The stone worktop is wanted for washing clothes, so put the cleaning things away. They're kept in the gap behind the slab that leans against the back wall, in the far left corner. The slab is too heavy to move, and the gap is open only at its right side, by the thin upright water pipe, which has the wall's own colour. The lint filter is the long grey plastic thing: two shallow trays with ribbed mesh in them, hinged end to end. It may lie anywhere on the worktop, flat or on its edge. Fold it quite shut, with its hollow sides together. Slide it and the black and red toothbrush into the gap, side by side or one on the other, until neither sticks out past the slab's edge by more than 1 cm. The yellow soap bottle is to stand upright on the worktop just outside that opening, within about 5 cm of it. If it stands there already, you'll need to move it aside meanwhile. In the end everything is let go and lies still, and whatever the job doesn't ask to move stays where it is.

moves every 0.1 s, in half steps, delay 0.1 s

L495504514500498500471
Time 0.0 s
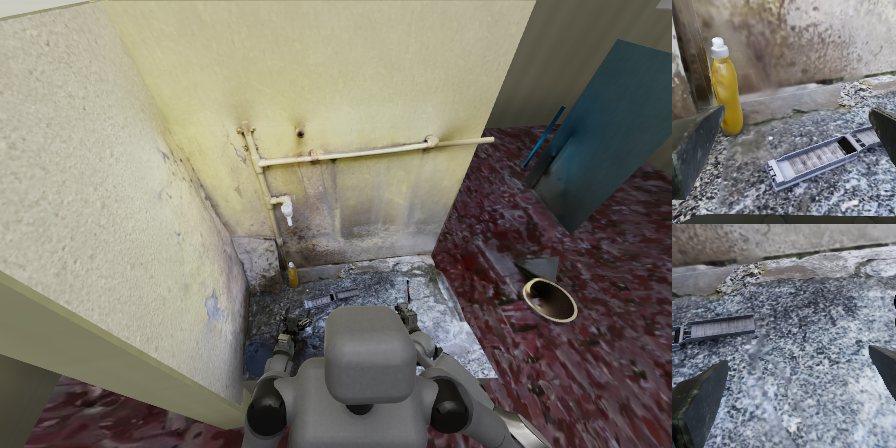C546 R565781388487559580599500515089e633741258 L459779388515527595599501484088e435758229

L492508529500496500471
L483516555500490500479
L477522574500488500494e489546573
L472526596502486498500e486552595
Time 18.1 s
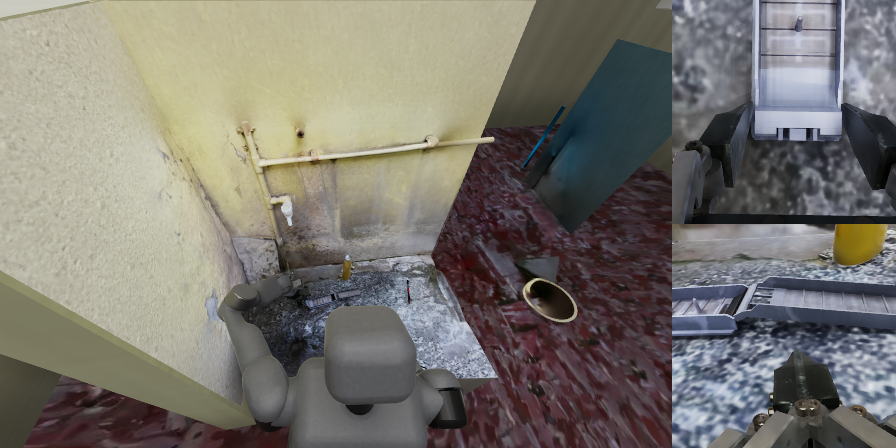C546 R516841421461537584591500542000e598771295 L463842421539592510525500403056e411709353

L498498500500500500460
L498498500500500500460
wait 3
L498494500498500502490
L498488500498500504490
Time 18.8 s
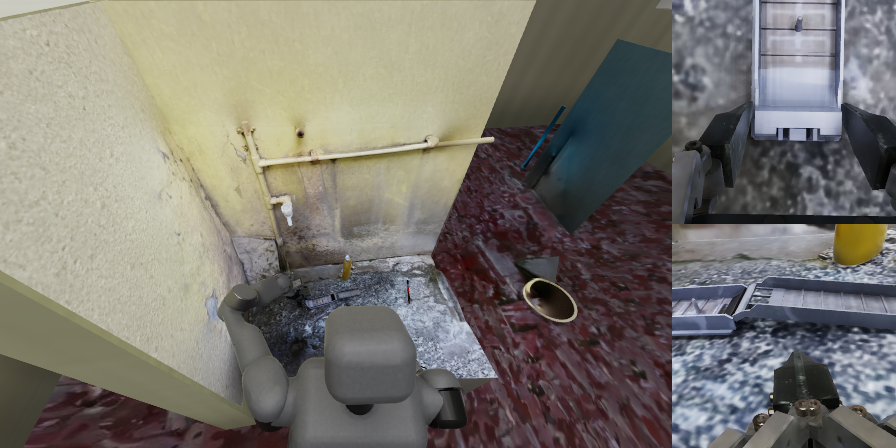C546 R516841421461537584591500542000e598771295 L462842420538592509525499403056e411708353

L502478502499500508490
L504472502499500510490
L506464502499502512490
L508462501497502512490
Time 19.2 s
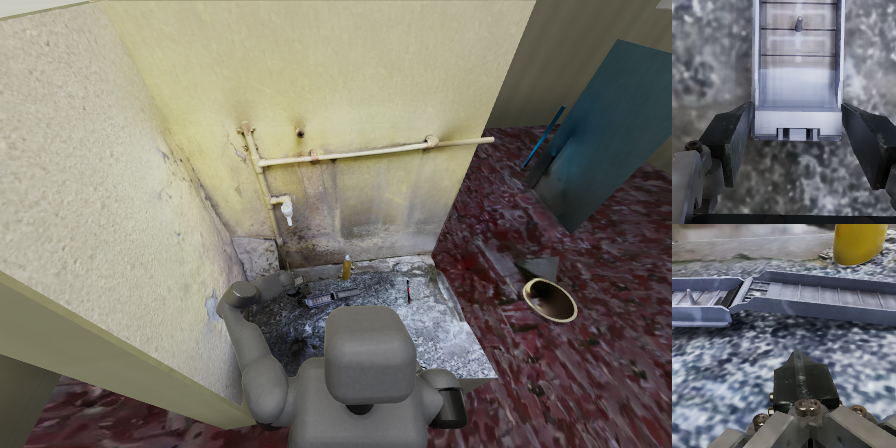C546 R516841421461537584591500542000e598771295 L461837420532595508526500403056e412704354

L510464501497502510490
L510466501497500510490
L506476502499500508490
L510482501500502504490
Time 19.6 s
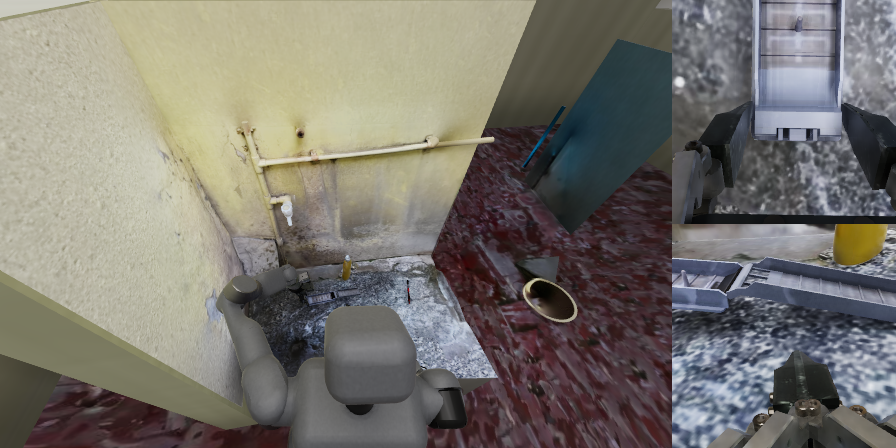C546 R516841421461537584591500542000e598771295 L463830421525597506526500403056e413699356

L502492500
L502498500
hold
hold
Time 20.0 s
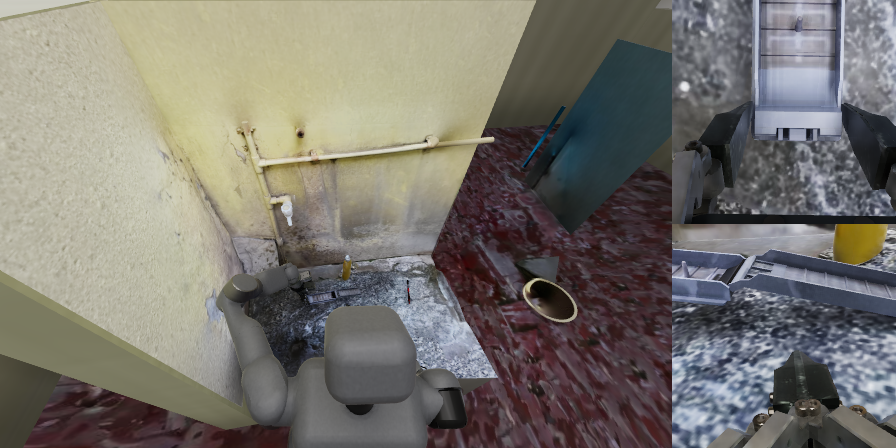C546 R516841421461537584591500542000e597771296 L463830421524597506525500403056e413697356

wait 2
R495500520
R490500539
R487494555
R488494559
R495488552
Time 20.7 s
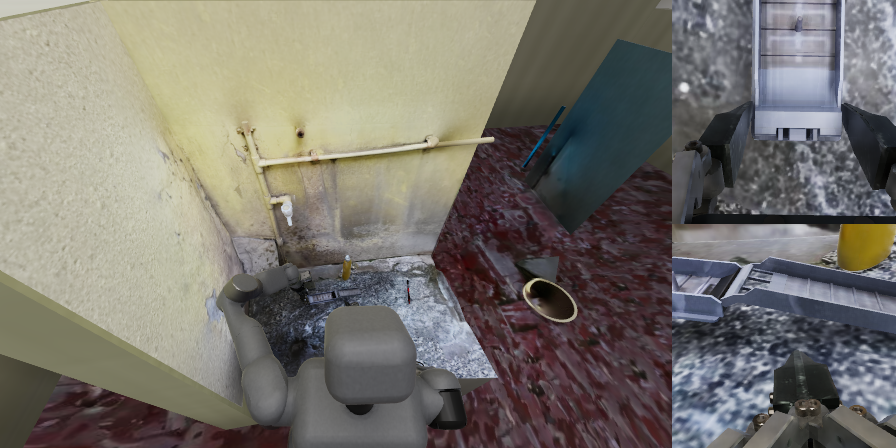C546 R513841428460537584590500543000e594772300 L463830421524597506525500403056e413697356

R503480546
R514468533
R517458521
R521440517 L500504498
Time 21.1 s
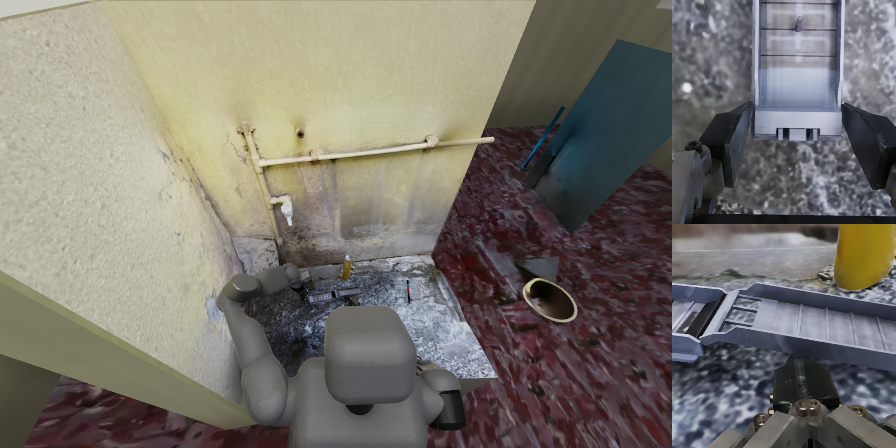C546 R514838433460538583590500543000e593771304 L463829421524597506525500403056e413697356

R519430515 L498506496
R502424508 L498518496500500494490
R488424501 L496528496501500490490
R459428493498500500500 L490540495501498488490
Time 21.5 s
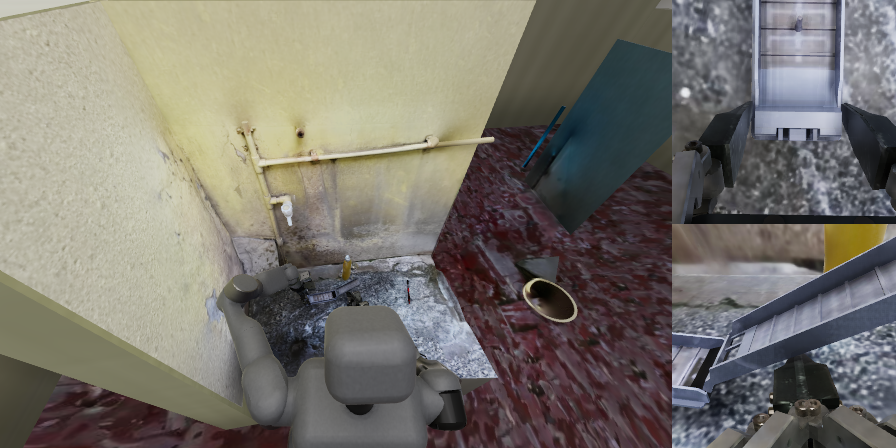C546 R515825434461538584591500542000e597770303 L463832421527596507525500403056e413700356

R441438488496500498500 L492542499503498486490
R411456484492500499500 L494540500503498486490
R394476479490498497500 L494538500503498488490
R390502477486498495500 L496526502503498492490
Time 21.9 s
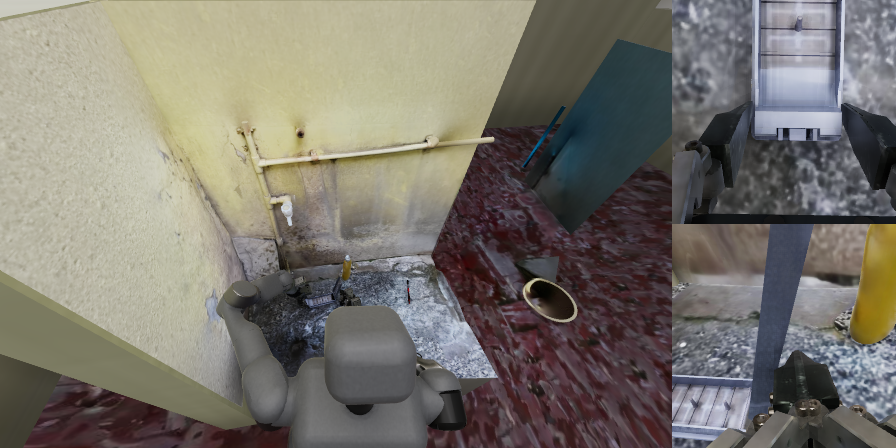C546 R501819431463545581591499542000e591771305 L463840420536593509525499403056e412706354

R398522478484498495500 L496516502502498494490
R417542481486500495500 L498504506
R433556484488500495500e450496537 L498500506
R455566489490500495500e468492538 L500500504
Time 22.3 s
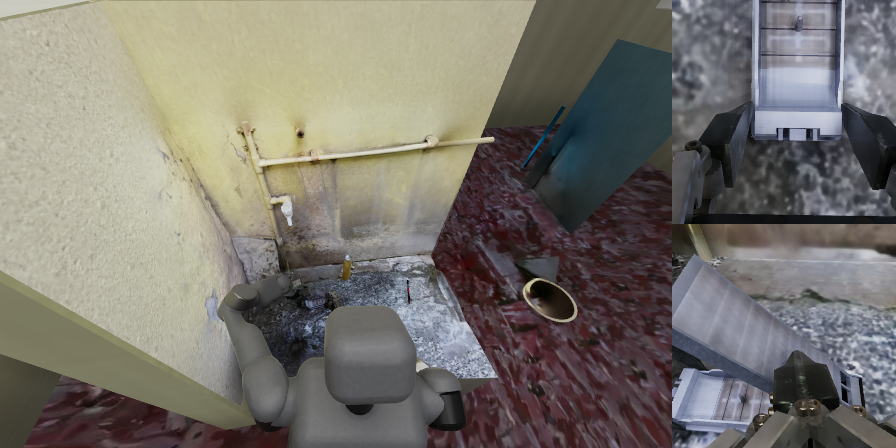C546 R484827426465555576591501541000e579773309 L462842420539592509525499403056e411709353

R470562498494498494500
R486556499
R492550499
R500530502e497494516
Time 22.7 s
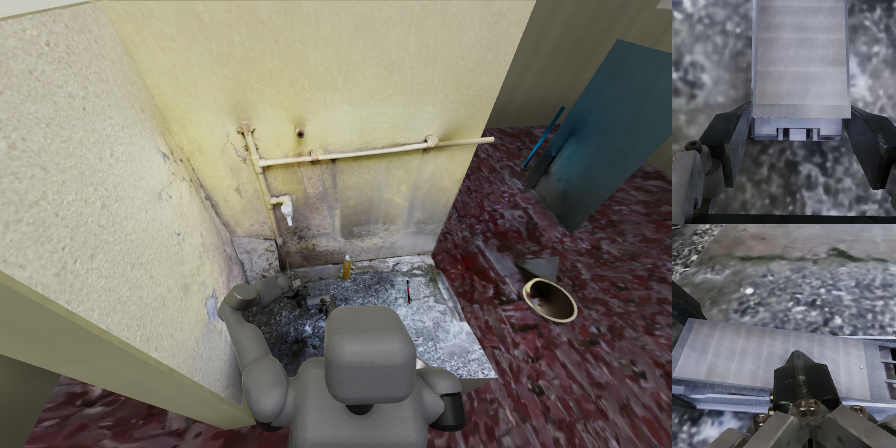C546 R480838425466558574591500542000e574772313 L462842420539592509525499403056e411709353

R500510502e503494516
R504502504
R506502502
R506502502
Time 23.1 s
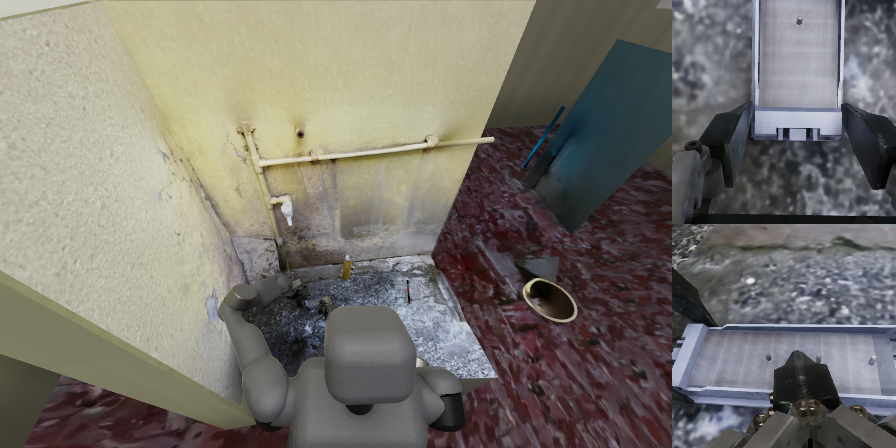C546 R479839425465558574591500542000e573772315 L462842420539592509525499403056e411709353

R506502502
R506502502
R504502502
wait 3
R502504500
R502508500
R502506500
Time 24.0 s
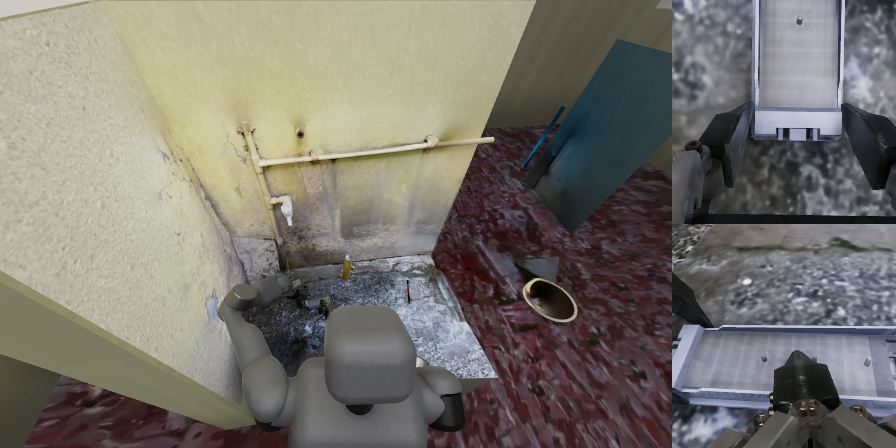C546 R479839426466558574591500542000e574772315 L462842420539592510525499403056e411709353

R500506498e502496508
R500506496
R500506496
R500506496
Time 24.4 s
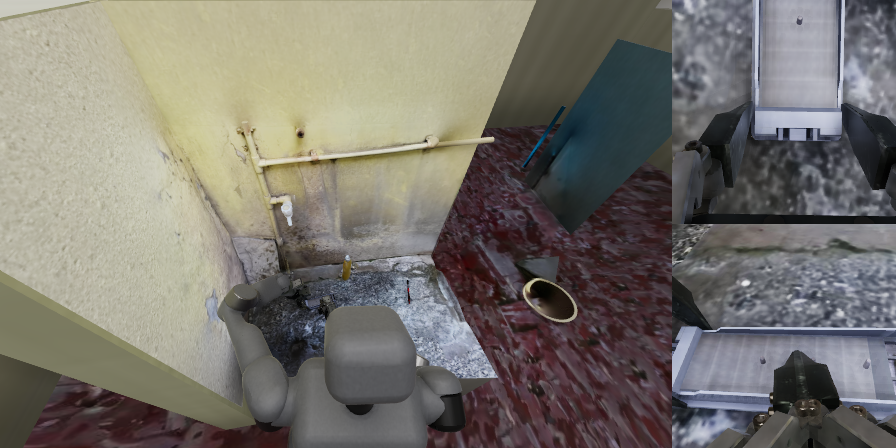C546 R479839426466558574591500542000e574771316 L462842420539592510525499403056e412709353

R500506496
R500506496
R500506496
R503486488498500498532
R507468482498500498532
R525454480500502502527 L506480504
R541444483500504504510 L510462507
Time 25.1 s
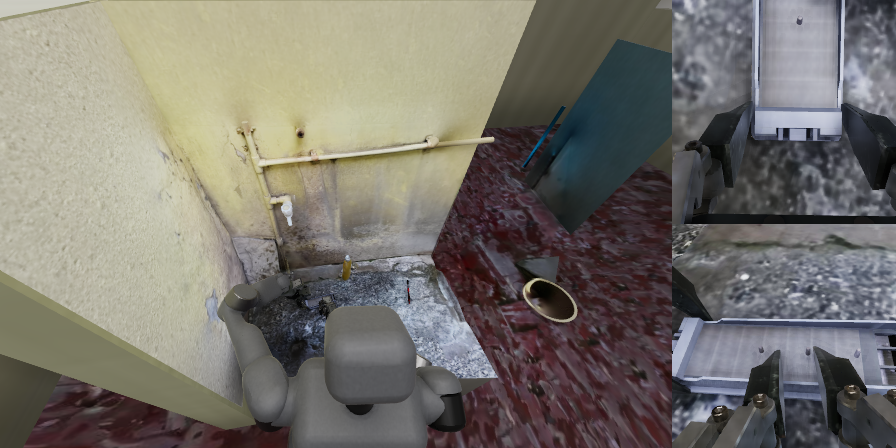C546 R482836423467559573591499542030e579771314 L462842420539592509525499403056e411709353

R578464491500510502500e569490486 L515464517496480498490
R602480498500514502500e575486483 L515476519490460497490
R622492500498516500500 L517488519488452495490
R628492500498516502500 L519490523488448493490
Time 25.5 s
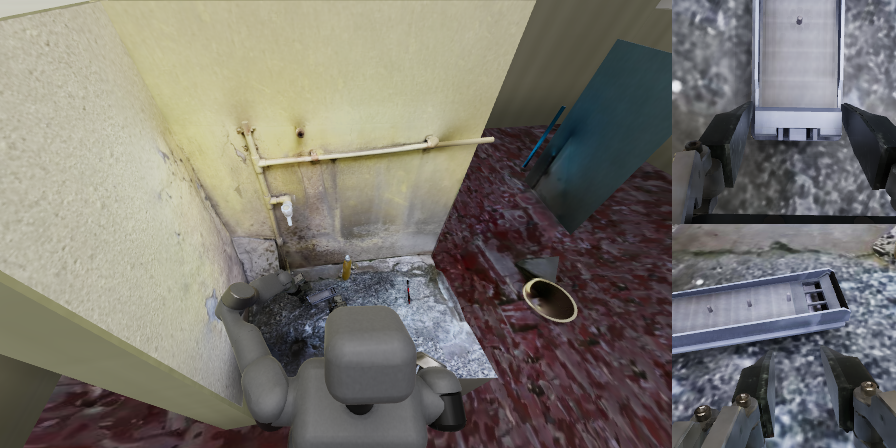C546 R502833421474561575594500533032e592769309 L465836424538592513548493413056e410708353

R634490502498518502500 L519492523486448493490e493526488
R634492500498518500500 L521490523486448493490e495526490
R632492500500518500500 L522488527486446493490
R632492500500518500500 L518488525486448493490
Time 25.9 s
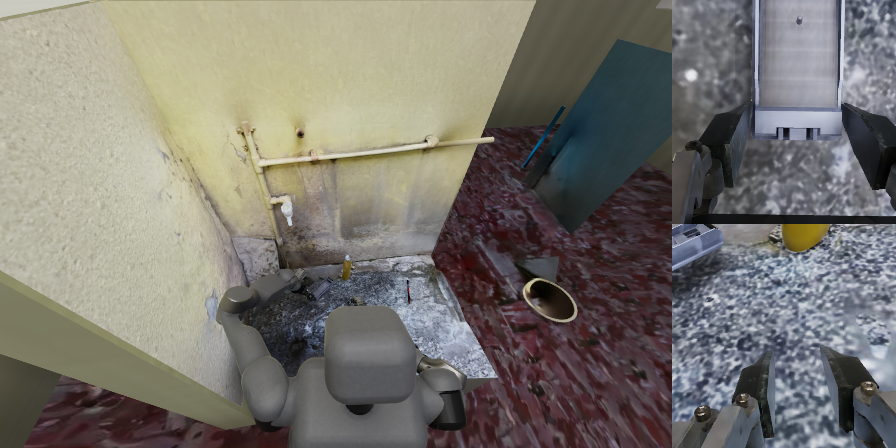C546 R530833421483562576598500522032e606765302 L469834429536592518578482440056e409712351

R634494500498518500500 L517488523488448493490
R634492502498516502500 L515490523490448495490
R632492504498516502500 L515488521496448496490e496506496
R636492501498518500500 L515486521502446496490e494502494
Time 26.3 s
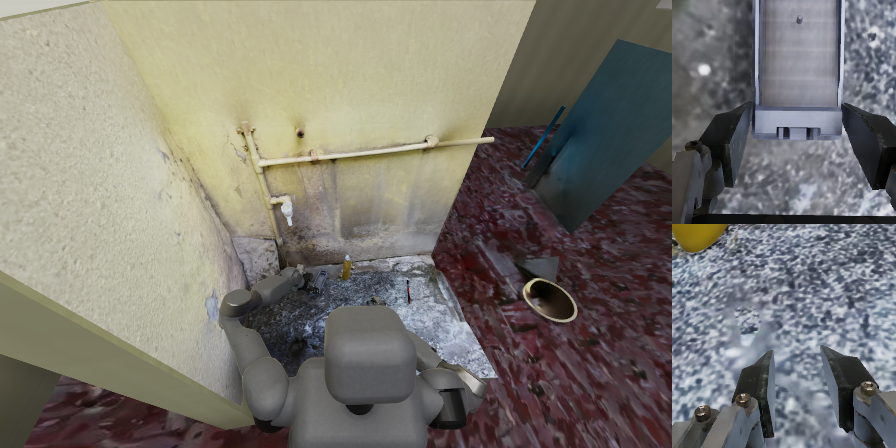C546 R557833421492564576600501510032e617760295 L472832435531592526594475477056e409716350

R632492502500518500500e540474465 L513484517504448498490
R632494502500518500500e536474468 L511484515504448498490
R636496499498518500500 L513486513504448496490
R638496501498518498500 L511488515504448496490
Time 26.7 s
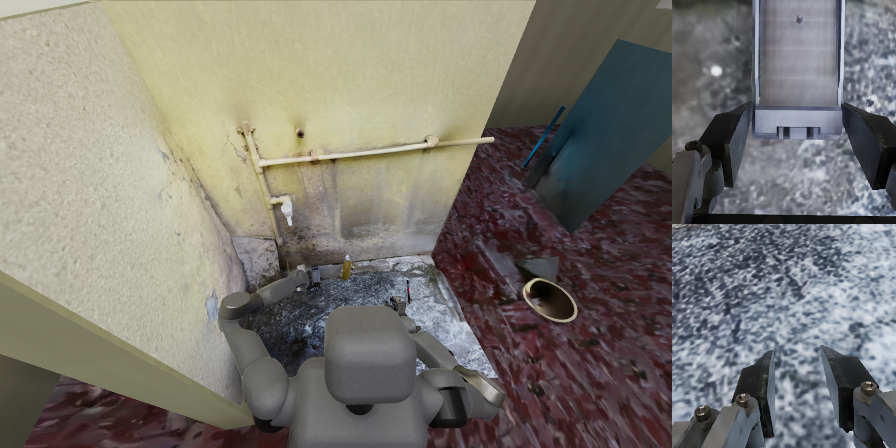C546 R584833420502566575600501497032e625754290 L472829440519590539595474515056e409719349

R626494502498516498500 L509492515504446496490
R610496503498516500500 L509496517504446496490
R572502503500510500500 L503502518508448494490e526548494
R542510503 L499506520511448491490e525554490
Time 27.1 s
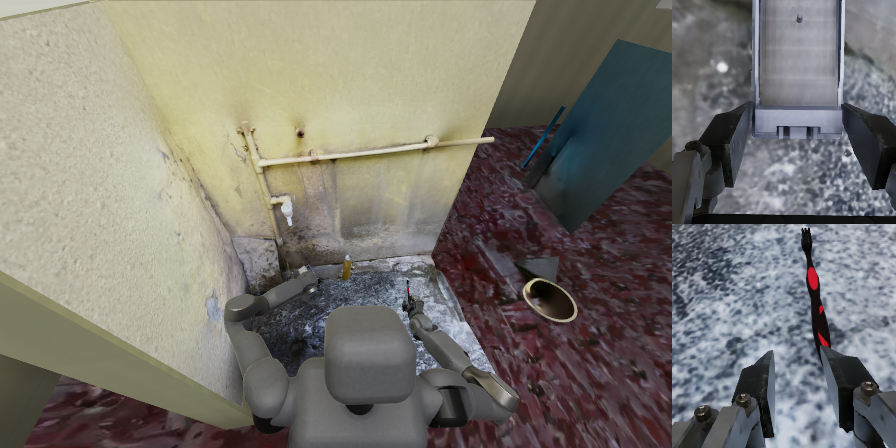C546 R606833421510567573599499487032e630749287 L473828444504588548581470549056e413725349

R512508501 L491516517511448491490
R504502502 L493518520511448491490
R496496502 L489520523513448491490
R494496502 L483524523514446493490
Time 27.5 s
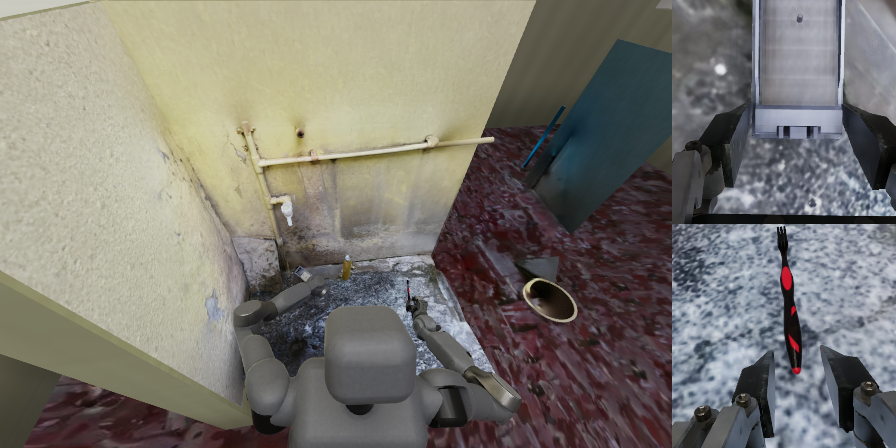C546 R608835420510567573599499487032e631748287 L471831449489583555555459573056e421734348

R494496502 L483526519512450493490
R494494504 L485522517510454493490e559554488
R494496502 L485514515508468496490e545546485
R496498502 L492516504504478496490
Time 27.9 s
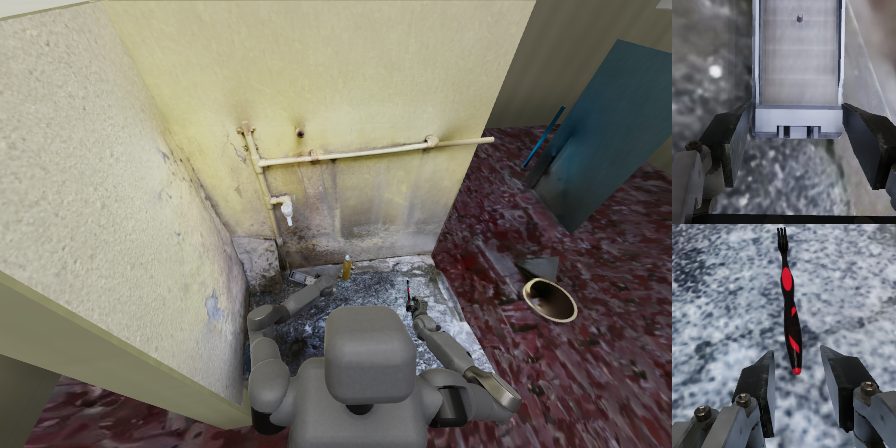C546 R608835421510567574599499487032e631748287 L469835452476580555528451583056e430742347

L490506503502490500490
L498500504
L498498504
L498498504
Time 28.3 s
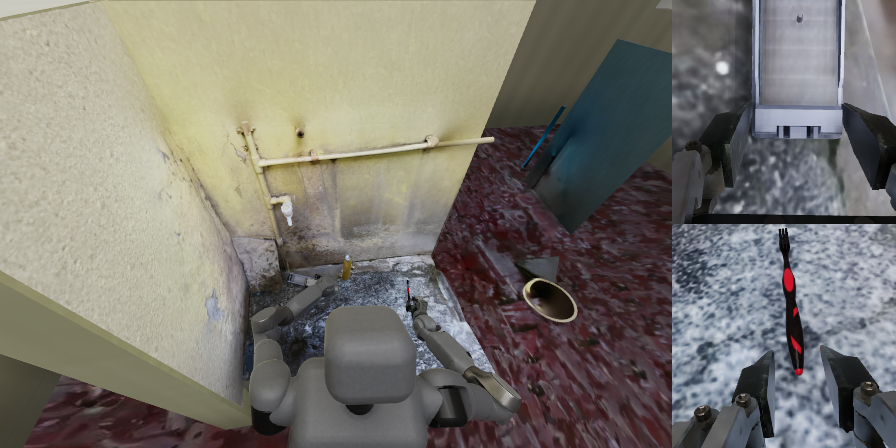C546 R608835421510567574599500487032e631748287 L468836452474580555524451584056e433745346

L500496502
L500496502
hold
hold
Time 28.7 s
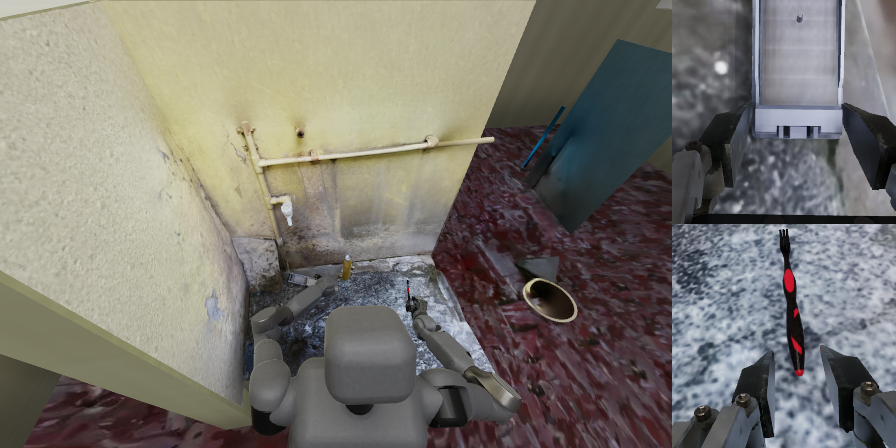C546 R608834421510567574599500487032e631748287 L468835452474579555524450583056e433745346

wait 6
L480502507502496500490
L463502512502492500490
L439506516502486500490
L427506521502484498490e499518486
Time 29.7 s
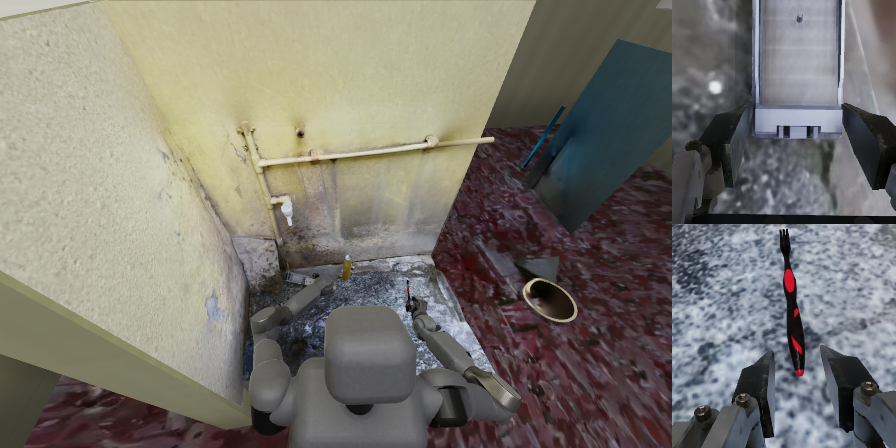C546 R608835421510567574599500487032e631748287 L462835455471578555521449583056e432745346

L423506521502484498490e501520482
L425512513502482498490
L431510510502486500490
L435508510500490500490
